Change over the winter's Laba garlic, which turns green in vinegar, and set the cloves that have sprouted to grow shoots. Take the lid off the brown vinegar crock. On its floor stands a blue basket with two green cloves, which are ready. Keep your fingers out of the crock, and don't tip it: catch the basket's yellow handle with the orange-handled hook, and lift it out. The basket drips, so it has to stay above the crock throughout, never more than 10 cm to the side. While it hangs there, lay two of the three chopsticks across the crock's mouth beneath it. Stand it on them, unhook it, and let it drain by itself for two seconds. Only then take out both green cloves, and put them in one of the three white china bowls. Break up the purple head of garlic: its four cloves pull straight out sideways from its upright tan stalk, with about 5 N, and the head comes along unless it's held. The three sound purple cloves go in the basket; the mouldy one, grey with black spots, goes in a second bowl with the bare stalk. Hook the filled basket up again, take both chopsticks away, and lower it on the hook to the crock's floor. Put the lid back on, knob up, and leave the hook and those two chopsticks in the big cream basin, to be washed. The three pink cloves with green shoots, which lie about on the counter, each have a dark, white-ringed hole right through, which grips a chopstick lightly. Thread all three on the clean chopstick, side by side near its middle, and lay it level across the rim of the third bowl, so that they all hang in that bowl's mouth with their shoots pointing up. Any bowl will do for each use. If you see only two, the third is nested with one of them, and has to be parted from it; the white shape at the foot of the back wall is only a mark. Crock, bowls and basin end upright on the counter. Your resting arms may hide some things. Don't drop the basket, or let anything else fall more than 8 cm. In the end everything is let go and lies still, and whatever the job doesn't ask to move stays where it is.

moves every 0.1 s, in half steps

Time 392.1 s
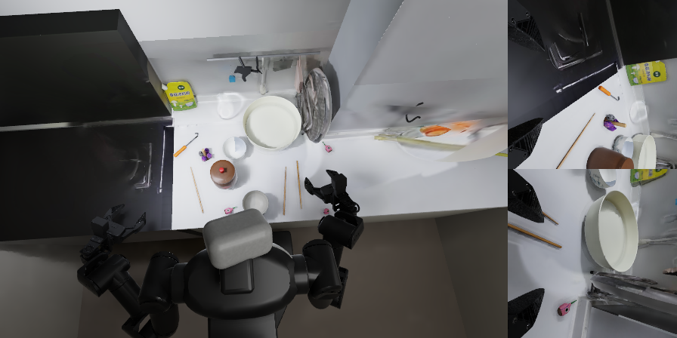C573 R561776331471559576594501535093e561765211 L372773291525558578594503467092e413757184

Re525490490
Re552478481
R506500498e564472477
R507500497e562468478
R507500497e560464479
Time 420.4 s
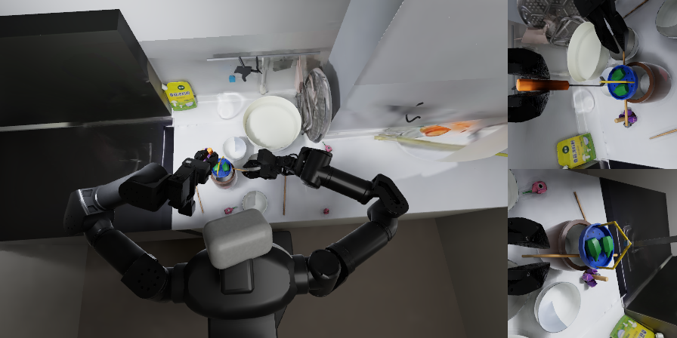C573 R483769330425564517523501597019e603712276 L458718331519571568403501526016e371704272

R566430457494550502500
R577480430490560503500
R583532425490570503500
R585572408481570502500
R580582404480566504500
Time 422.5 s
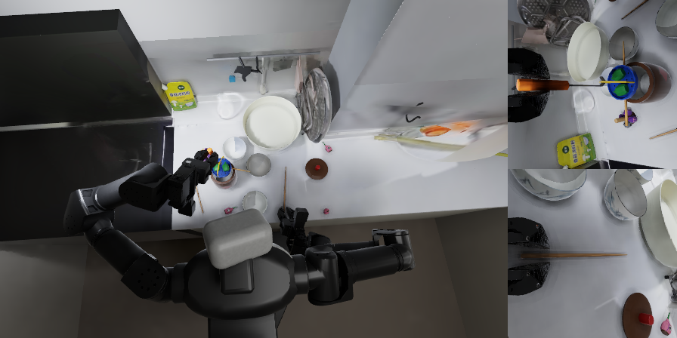C573 R530803295490573568598519493019e613722246 L458718331519571568403501526016e371704272

R497512513500500500481
R501506504500500500481
R501504502499500498488
R500504500499500498495
R500504500500500500495
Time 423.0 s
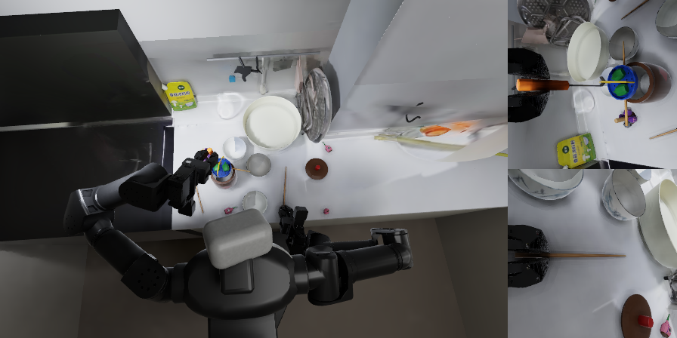C573 R529804297490573568598520493006e613722246 L458718331519571568403501526016e371704272

R502504499500500500495
R502504499
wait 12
R502480499
R502458499502498499495
R493430511517470499495
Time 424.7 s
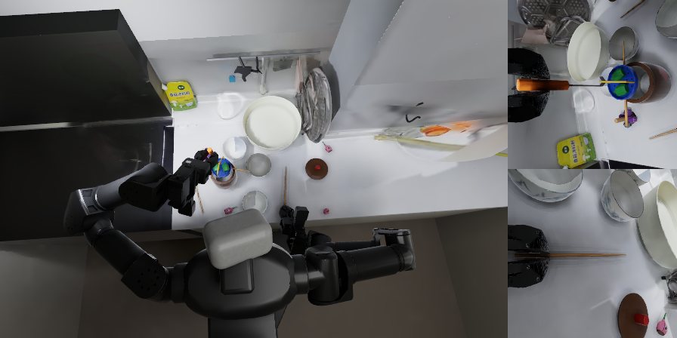C573 R529799296487571569598519499006e614717245 L458718331519571568403501526016e371704272

R485416520532442495495
R496420521534434488495
R493422523531432488495
R495420532526430481495
R491420536522428477495
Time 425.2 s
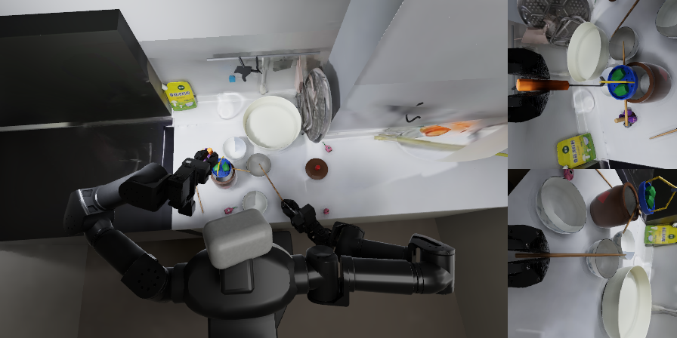C573 R526781300449560562579502562006e619688235 L458718331519571568403501526016e371704272

R485420545511430476495
R484426547500434474495
R479432553489440483495
R479450553477446490495
R466470556474452500495
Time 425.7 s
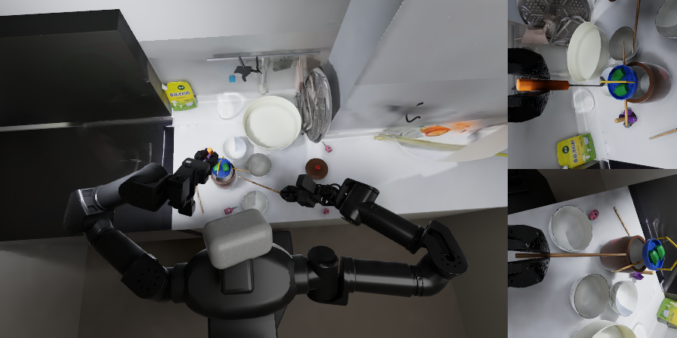C573 R522771306435575515532509594006e618687241 L458718331519571568403501526016e371704272

R453488556472458507495
R426496545485476507495
R401490539499494506495
R394490522
R395490523
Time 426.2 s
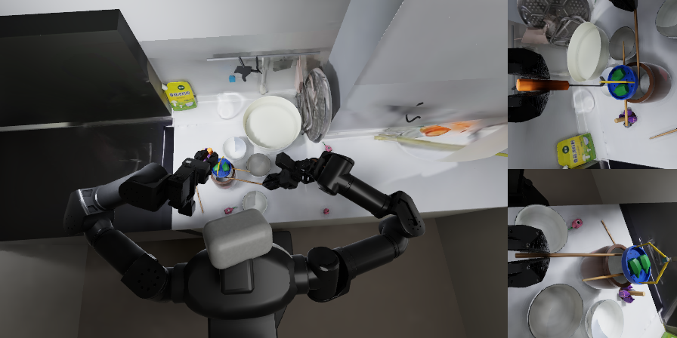C573 R501771315432573498519520596006e608713267 L458718331519571568403501526016e371704272

R397492522
R396494520
R404498518
R412502515
R451510509
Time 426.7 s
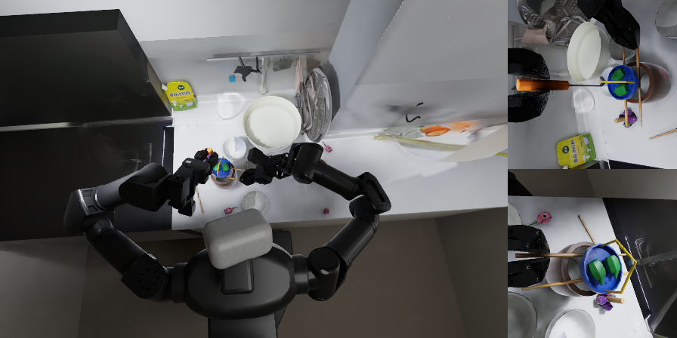C573 R478772319432573498518520596006e591724284 L458718331519571568403501526016e371704272

R483516504
R499512506502500499516
R500504500500500500516
R500500500501500502512
R500498503501500502505
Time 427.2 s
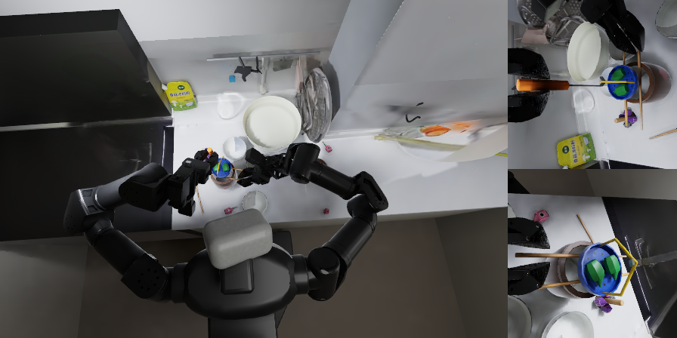C573 R477774319431573498518520596019e590725285 L458718331519571568403501526016e371704272

hold
hold
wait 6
R507486499 L501512492
R517472499 L500526484
R524456511515506506529 L500532487
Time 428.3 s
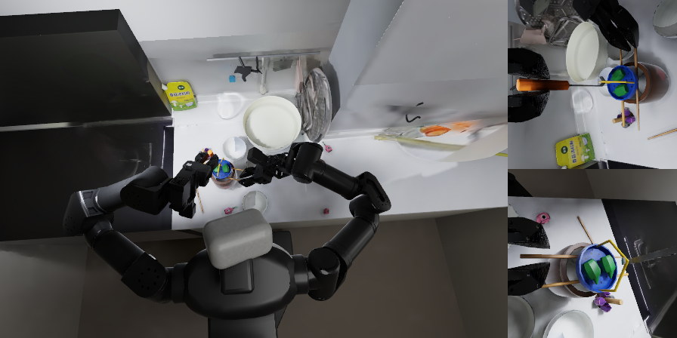C573 R479770320431572500518518597024e593723283 L458721330519570569403501526016e370705270

R528450519529512510529 L501532494e487492484
R524464511529514510521 L502536499e487492484
R515478506524512511507 L496538498
R507492499513504507500 L486532501
R505502496 L473524504
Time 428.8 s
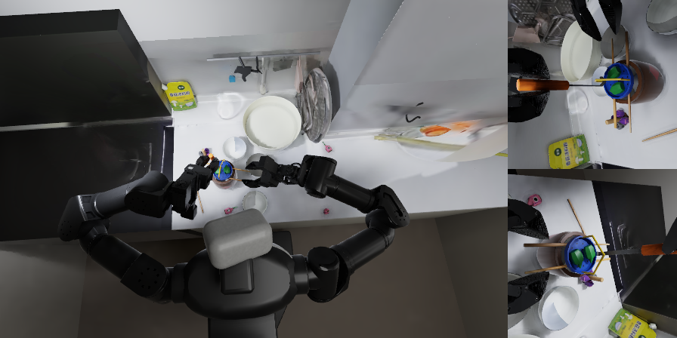C573 R483763323426564520526500597048e603720273 L456729330520570568404501527016e367705266

L469488507
L474454509
L486438509
L494438505
L500462503
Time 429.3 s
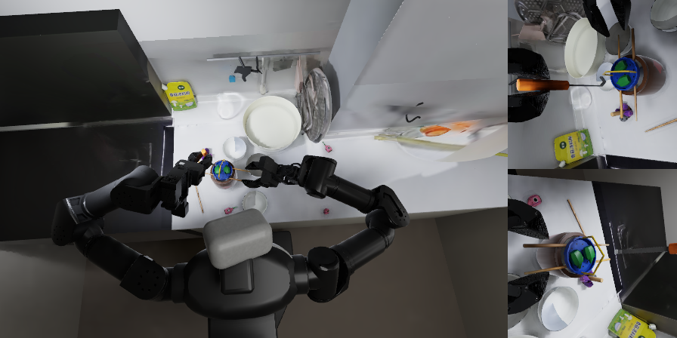C573 R483763323426564520526500597048e602720273 L452719331519571568403501526016e366700264

L501486504
hold
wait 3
R485484504498500491500 L487520474487488493490
R469466510495500484500 L477538449475476485490
R435456525495500475500 L466560420463466476490
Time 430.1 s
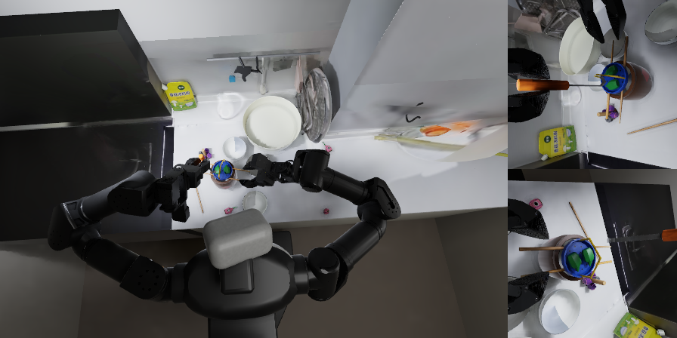C573 R480761323433572518527501596048e594720282 L449723324518578561402512513016e363700258

R420470531494500464500 L459574402455458470490
R423494519494496471500 L455580397452456467490
R443520518495498478500e417438560 L452582397451454468490
R479526509496500485500e471444528 L446590405449452469490
R501510507499500493500 L447596412449452469490
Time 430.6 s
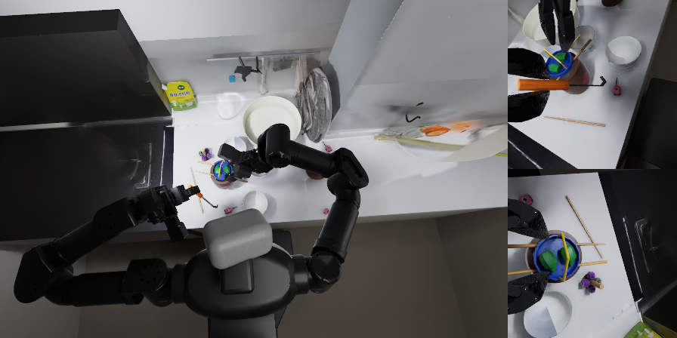C573 R466761327448584513525500597048e570711302 L439744299527591531415538463016e354692227

R505504503 L443608423446450469490
R503502503 L442614431444448466490
Re511466501 L442620444441448465490
Re514460501 L442624454442450467490e503484500
R507504502 L445626464445452464490e496504527
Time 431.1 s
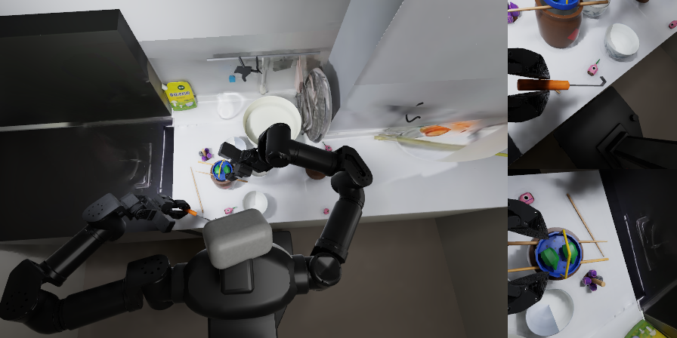C573 R467761328449585514526500597048e572706303 L426772285550587503455529416016e356685213

L444630469444452466490
R496500498 L445632473445452467490
Re510472500 L449630475448454468490
Re510470500 L466602484469472481490
R507500502 L486574489489492496490
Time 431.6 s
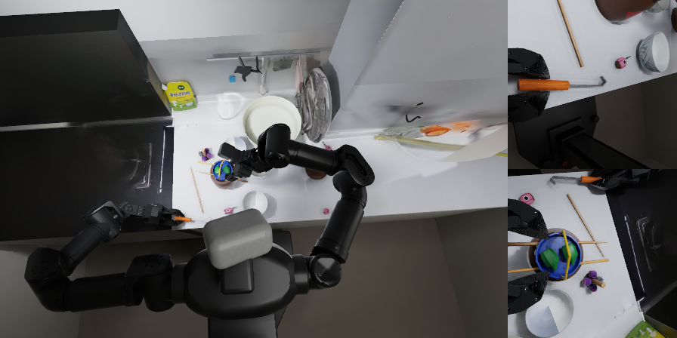C573 R467761328449585513526500597048e572703303 L415799280570571493490500400016e354697223

L502530499499500498517
L502510499500500500517
L500502500500498500514
L500500497500498500506
L500500497
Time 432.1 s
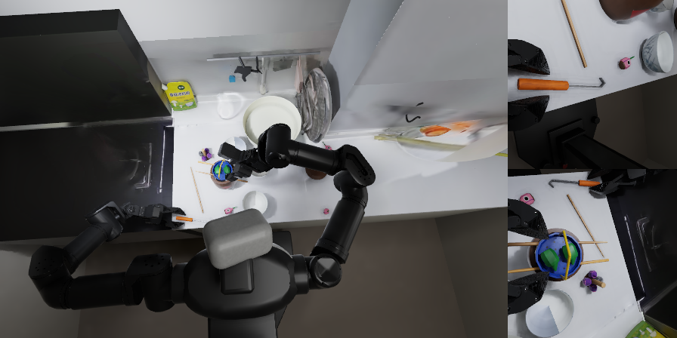C573 R467761327449585513526500597048e573703302 L415803280570571494491501400030e354700224

hold
hold
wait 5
R495506504503492510500
R492510506505482522500
R493520508505474535500
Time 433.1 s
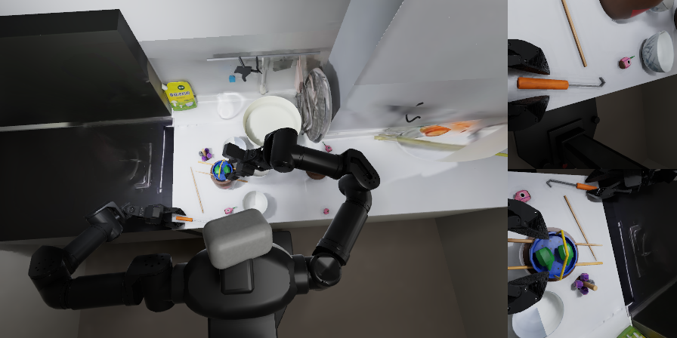C573 R464761329437577510516500599048e578706299 L416803280570571494491501400031e354700224

R492524509506470542500
R498540501502482522500
R495546497498496504500
R487528497
R496526501
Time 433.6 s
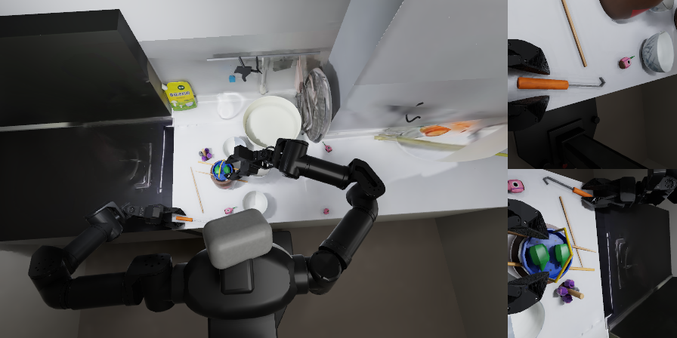C573 R462768330426567504505500600048e586714293 L416803280570571494491501400031e354700224

R498518501499500498468
R500508500499500498468
R500502503500500500477
R501504502500500500485
R501504502500502500485
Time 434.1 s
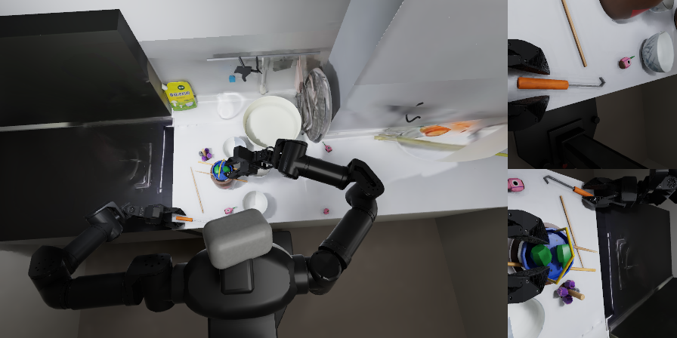C573 R462769330425567504505500600033e585715293 L416803280570571494491501400031e354700224

R501504502499502498486
R503504500
R503504500
R501504502
hold
R503504500
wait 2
R502486499 L488482502
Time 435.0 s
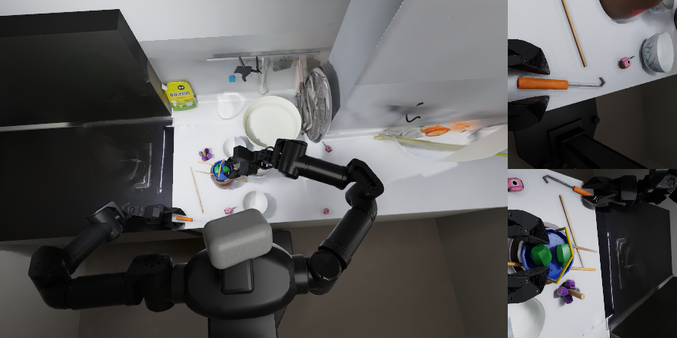C573 R462769330426567504505500600032e585714293 L415803280570571494491500400031e354699224

R502472499 L477464503
R510460500 L492436525500502503518
R519450498 L512414544502504506518
R544458519504496499490 L539404564507508505513
R561466538503494495490 L550406571506508508505
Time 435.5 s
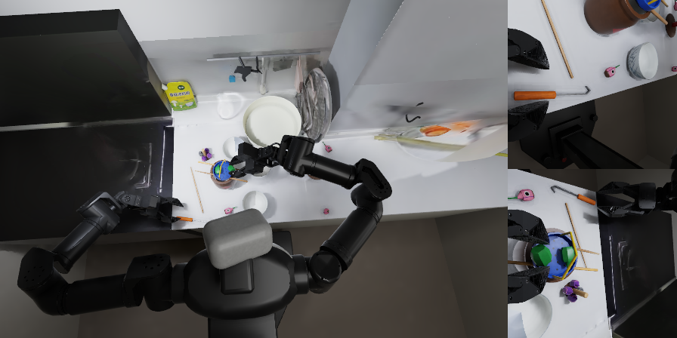C573 R470763330428569501503501600032e588710292 L417786288567574491489498401047e354695223

R566478578504494489490 L561406575506508508500
R563488603504490486490 L562406576506508508500
R565508602503490485490 L566414581508510507500
R569528588502490483490 L571420584508510507500
R553564524501492486490 L576438590506510508500
